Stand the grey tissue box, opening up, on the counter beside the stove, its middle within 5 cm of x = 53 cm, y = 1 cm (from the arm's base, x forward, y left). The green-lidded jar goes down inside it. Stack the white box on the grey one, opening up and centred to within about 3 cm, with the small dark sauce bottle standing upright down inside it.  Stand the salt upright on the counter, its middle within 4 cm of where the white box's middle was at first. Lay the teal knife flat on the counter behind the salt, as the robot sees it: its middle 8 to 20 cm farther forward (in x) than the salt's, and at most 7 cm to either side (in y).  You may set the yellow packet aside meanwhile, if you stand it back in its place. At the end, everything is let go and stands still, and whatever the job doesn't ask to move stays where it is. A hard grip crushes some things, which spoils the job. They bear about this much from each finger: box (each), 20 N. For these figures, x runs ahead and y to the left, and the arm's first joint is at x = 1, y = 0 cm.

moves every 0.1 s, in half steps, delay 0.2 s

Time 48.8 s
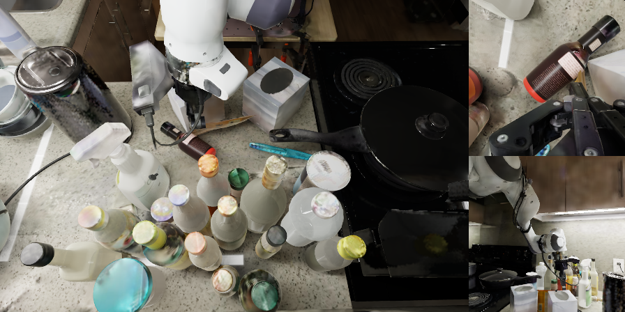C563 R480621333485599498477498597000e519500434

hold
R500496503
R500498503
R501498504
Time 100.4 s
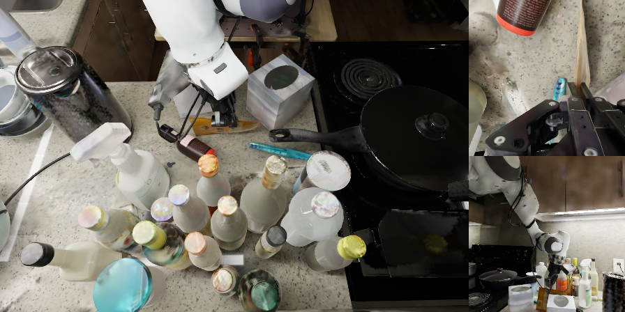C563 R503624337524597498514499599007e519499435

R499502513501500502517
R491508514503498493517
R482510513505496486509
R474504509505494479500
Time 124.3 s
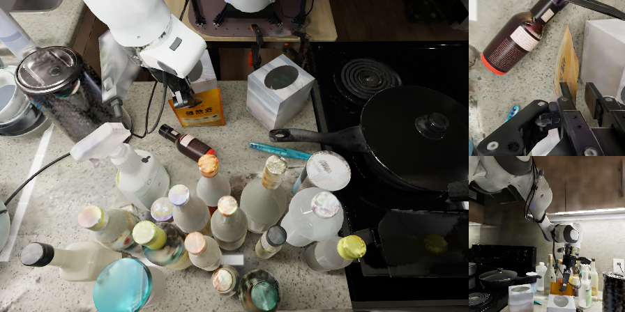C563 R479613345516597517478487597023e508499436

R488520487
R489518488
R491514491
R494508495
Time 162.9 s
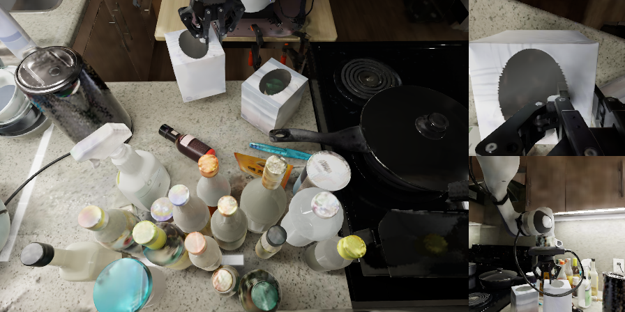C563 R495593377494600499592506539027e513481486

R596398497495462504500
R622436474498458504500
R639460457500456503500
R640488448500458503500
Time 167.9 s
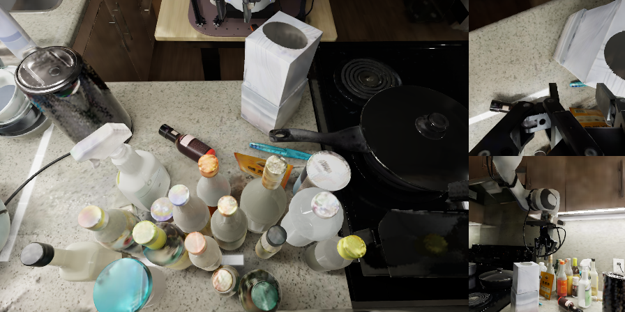C563 R501575360515599506589489457045e514482472

R438542466511594477500
R438554461506594478500
R438562461506594478500
R443568465506594478500
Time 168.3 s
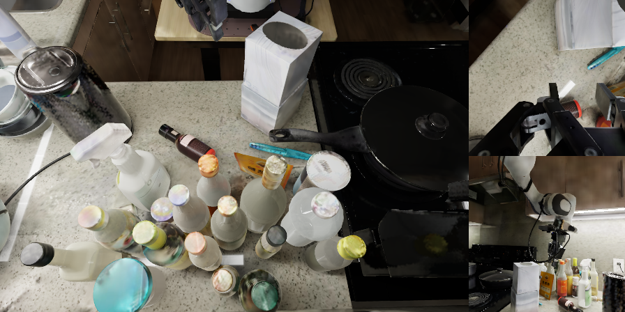C563 R489582357527596500559484421045e511484465

R448570469505594476500
R448580469502592476500
R447588467502592476500
R445608465498592477500
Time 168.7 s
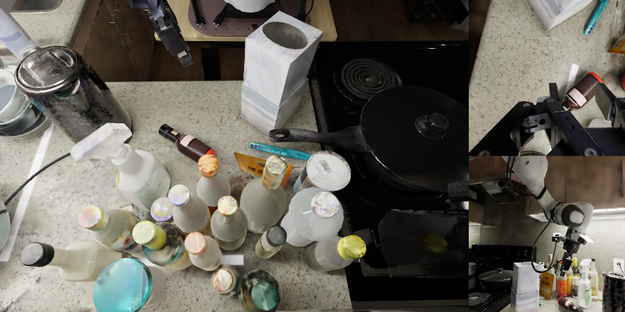C563 R478594353534593487516480403045e508486459

R446622463495592476500
R452630461494584477500
R459630460494576477500
R472610458494554482500
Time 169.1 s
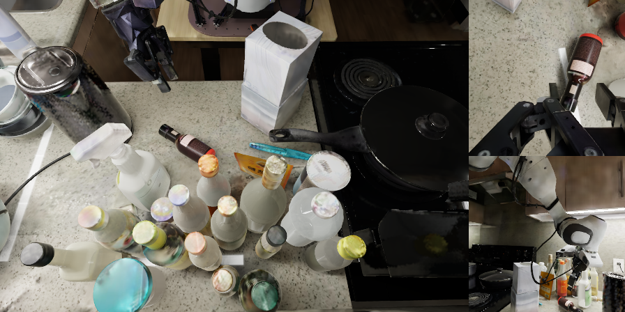C563 R466612350533589467470477407045e505490451

R483590456496532484500
R492566454495518486500
R493548449493510487500
R499526451494506492500
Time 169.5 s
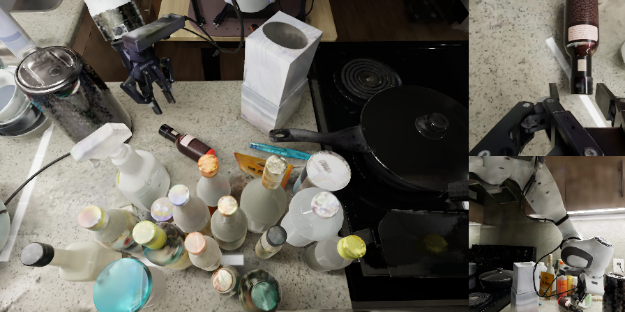C563 R460630348530586459447479418045e502497441

R508510457493502493500
R514496461494500495500
R519490464494500495500
R518488467494500495500
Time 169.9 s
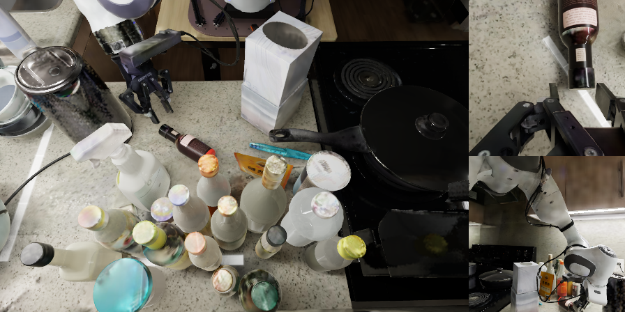C563 R459633347530586458445479419045e501500437

R518490470495500494500
R514492475496500495500
R510496483
R506500491
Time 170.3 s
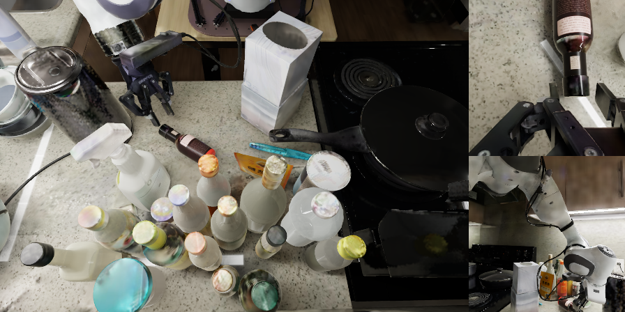C563 R460632344531584456445478419045e501500437

R503500498
hold
hold
hold
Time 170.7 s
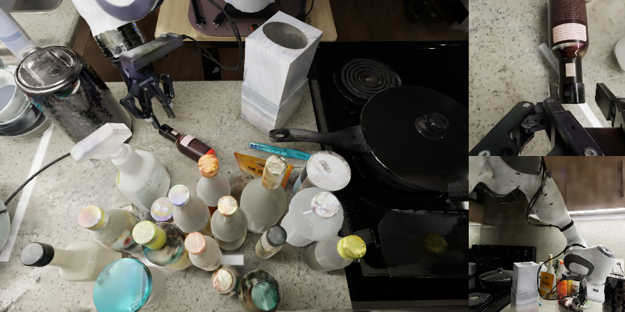C563 R461632342532584456445478419045e500500436

hold
hold
hold
R500510500
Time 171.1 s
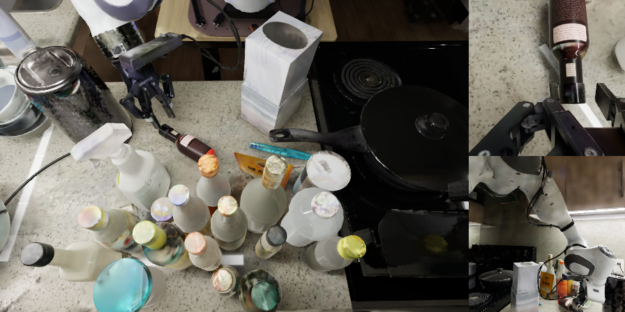C563 R461632342532584456445478419045e500501436

R499520496
R500530493
R497536490
R496538488
R495536489
R492536489
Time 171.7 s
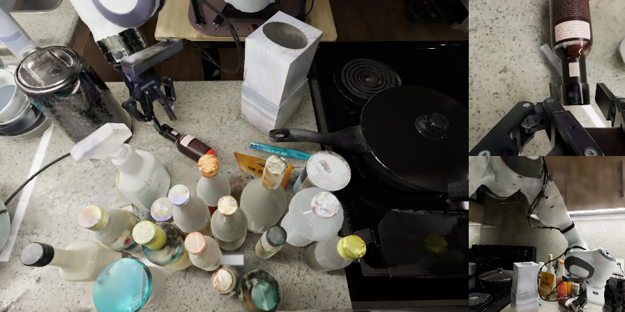C563 R461636342533584456444480420045e500503434

R492534489498496504500
R491526491498494504500
R493516493498494504500
R494508495496496505500
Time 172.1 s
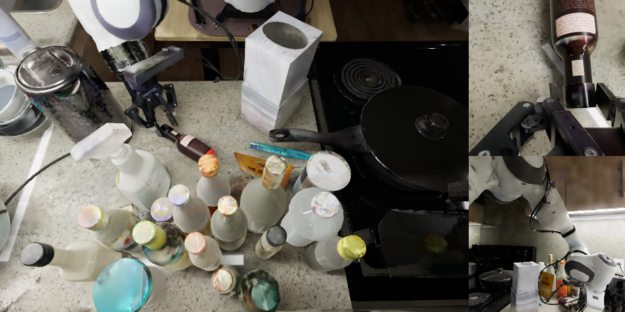C563 R461640341533584457443481420045e499505431

R495504496495496504500
R496502498495496504500
R496504501498496504500
R496504501
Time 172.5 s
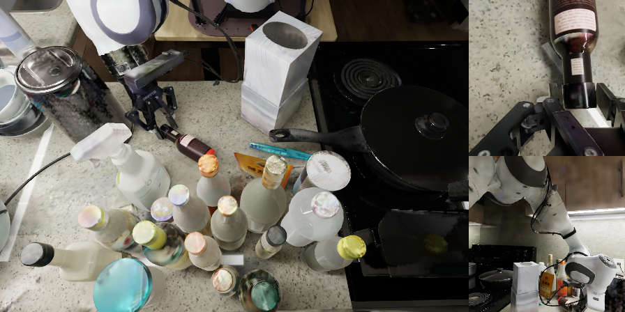C563 R461641340533584456444480420045e498506431

R497504500
hold
hold
hold
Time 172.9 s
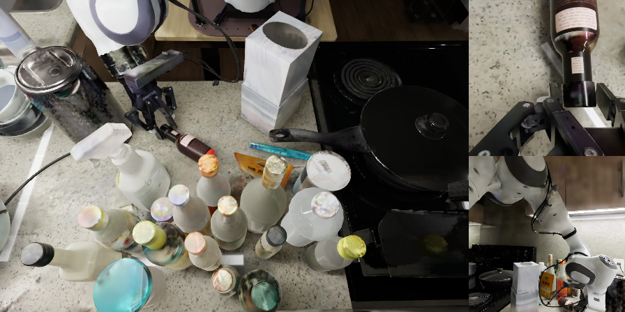C563 R460641340533584456445479419045e498506430

hold
hold
hold
hold
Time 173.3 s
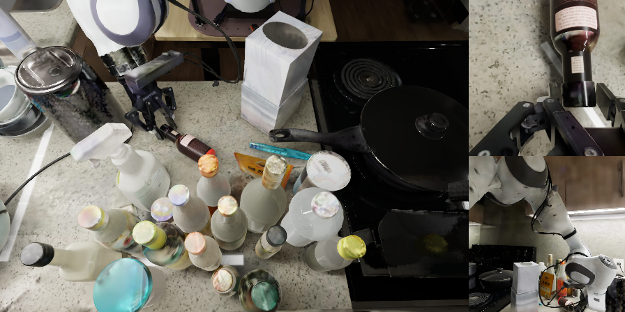C563 R460641340532584456445479419045e498507430

hold
R501500502500500500460
R501500502500500500460
R501500502500500500460
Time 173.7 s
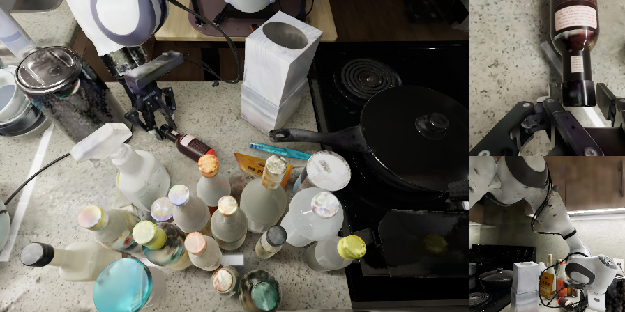C563 R460641340532584456445479419038e498507430

R501500502500500500466
R501500502500500500467
R501500502500500500467
hold
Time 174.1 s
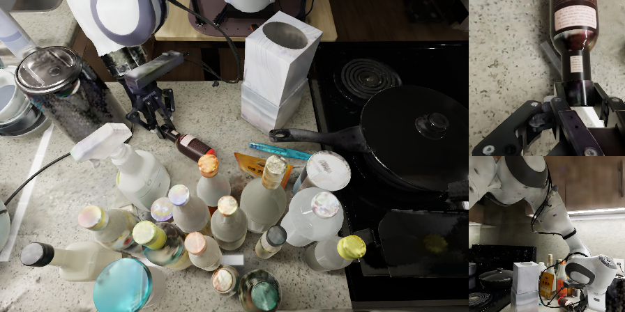C563 R460641340532584456445479419033e498507430

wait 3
R503494500501500504490
R503490500503500508490
R504478499509500513490
R507468500514500517490
R512452499522500521490
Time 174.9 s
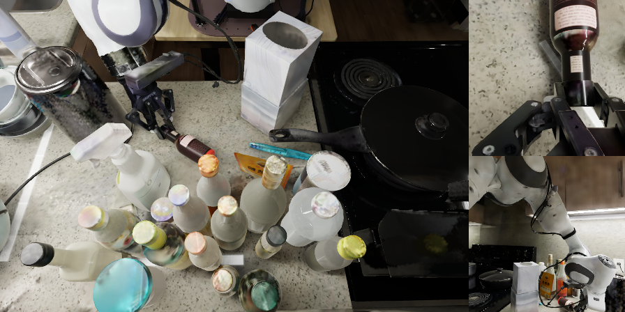C563 R460641339530585457446478419033e499506430

R516440501529502523490
R520432503534506527490
R522426504537508528490
R525424504538510529490
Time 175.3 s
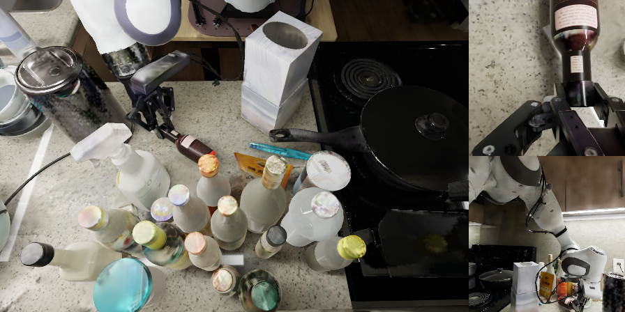C563 R461636338520593468450482415033e505504431

R525422504538512529490
R527424503537514528490
R524426502536514526490
R518436502528512522490
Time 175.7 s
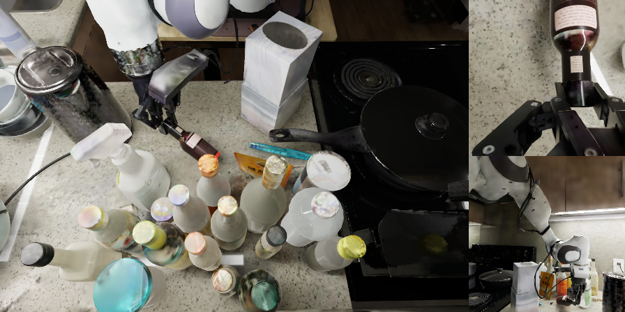C563 R466627337502599488450491414033e516502432

R510446500524512520490
R500460503517510513490
R491472504511508509490
R486480505507508507490
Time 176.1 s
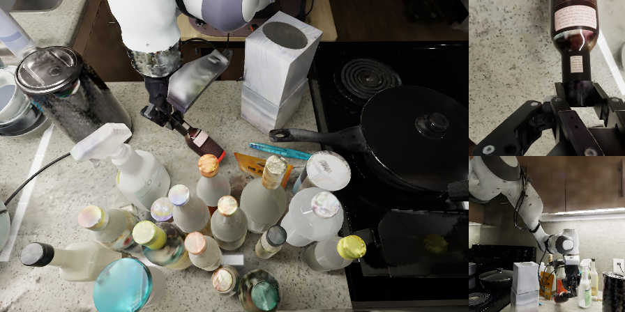C563 R469622337494600497449495414033e521501433

R486482505506506505490
R491482504505506504490
R494482502505506504490
R496482501504504502490
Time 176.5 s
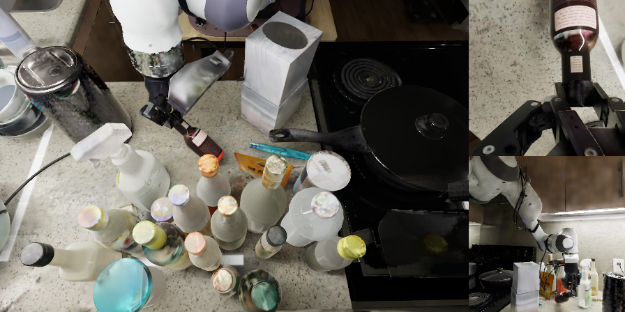C563 R468621337493600499448495415033e522501433

R498488501
R500496500
hold
hold
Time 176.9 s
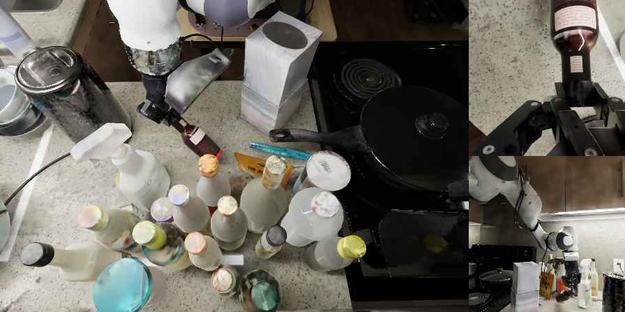C563 R468619337492600500446496416033e522501433

hold
hold
hold
hold
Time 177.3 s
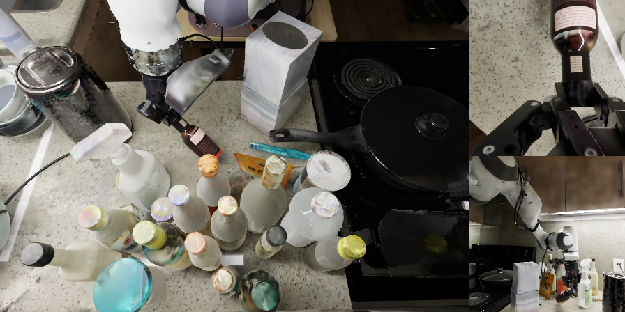C563 R468619337492600501446496416033e523501433

hold
R501472504508496511490
R503444510518494522490
R509420513525492531490
R517408513529490536490
R518402514524484537490
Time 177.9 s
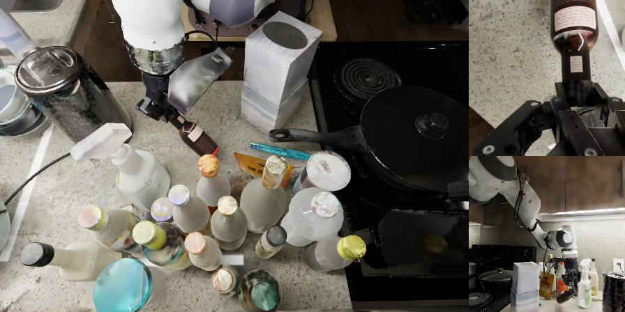C563 R467614339483598508449498414033e525501433

R514400517520478538490
R514400519516474536490
R516400526515472534490
R523400528515470534490
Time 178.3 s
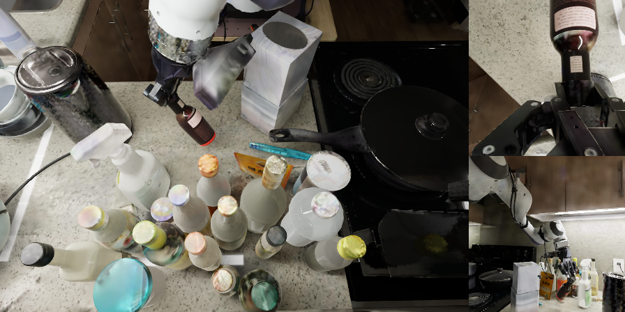C563 R469599340460590517458499409033e531499436

R527402530513468532490
R533408533511466529490
R537414535509462526490
R541416537506458523490
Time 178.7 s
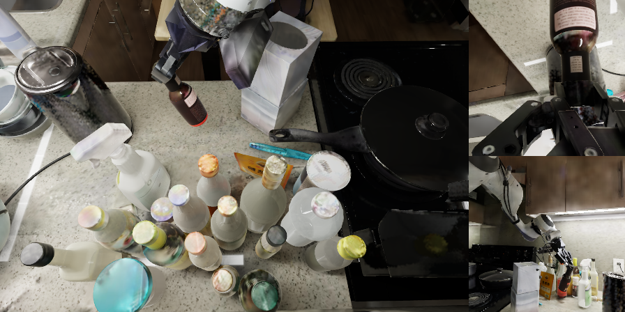C563 R471581341437576515475498403033e534494445

R545418539504456519490
R552422541504454516490
R556426541503452515490
R564430540504450512490
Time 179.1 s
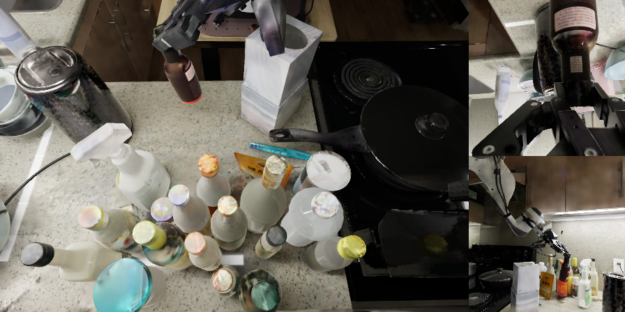C563 R475565344422563503495498400033e529488456

R570430539503448510490
R584430538502446506490
R594428538500442503490
R604434538498440501490
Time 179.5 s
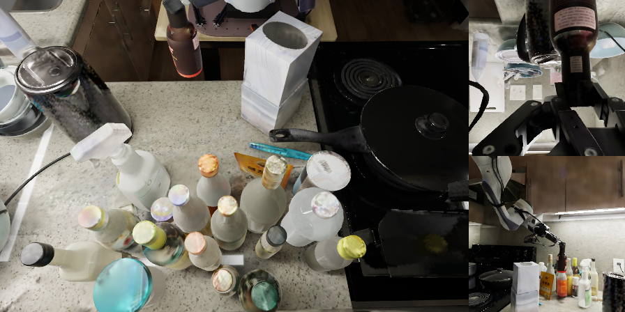C563 R481553346417554489514500401033e518483468

R610440539501438502490
R620456544503442500490
R630466547506446501490
R637484547506450501490
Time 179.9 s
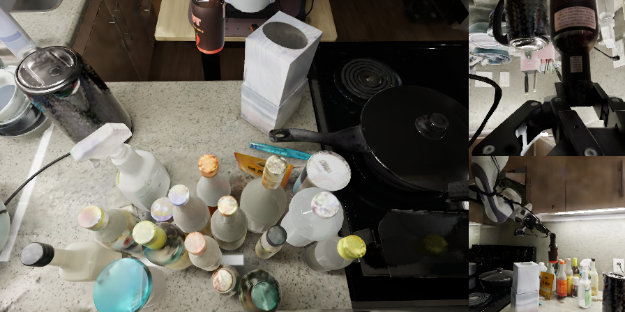C563 R496542350420551467537498407033e503482478

R642498546507454503490
R622510540507462503490
R605518536508468504490
R578524530507478503490
